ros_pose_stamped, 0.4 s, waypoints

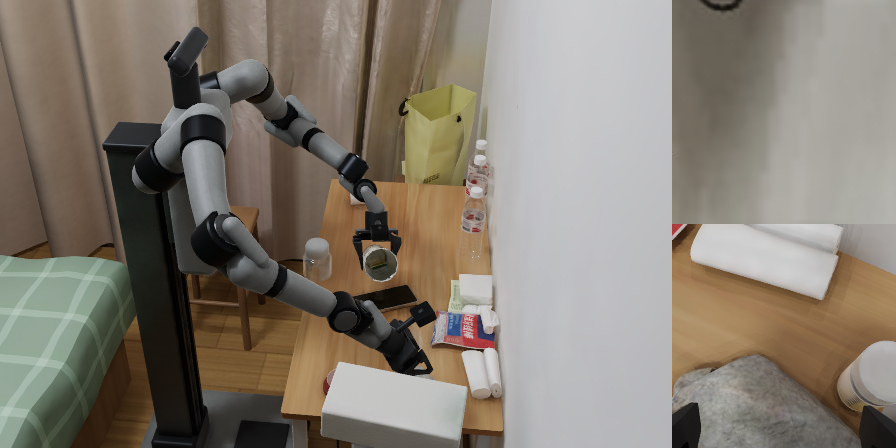R 520 -286 127, 64 31 -70, 44 -90 0, 64. L 405 57 106, 7 -49 -87, -99 -15 1, 70. Camera 474 -1535 1319, -9 82 -56, 99 11 0
right_pose: {position: {x: 0.5197, y: -0.2858, z: 0.1268}, orientation: {x: -0.898, y: -0.209, z: -0.378, w: 0.085}}
right_gripper: {position: 0.0640}
left_pose: {position: {x: 0.4048, y: 0.0567, z: 0.1064}, orientation: {x: 0.733, y: -0.629, z: 0.193, w: 0.171}}
left_gripper: {position: 0.0704}

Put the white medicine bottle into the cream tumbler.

right_pose: {position: {x: 0.5481, y: -0.3340, z: 0.1045}, orientation: {x: -0.920, y: -0.067, z: -0.385, w: 0.025}}
right_gripper: {position: 0.0651}
left_pose: {position: {x: 0.4049, y: 0.0568, z: 0.1063}, orientation: {x: 0.733, y: -0.629, z: 0.193, w: 0.171}}
left_gripper: {position: 0.0299}
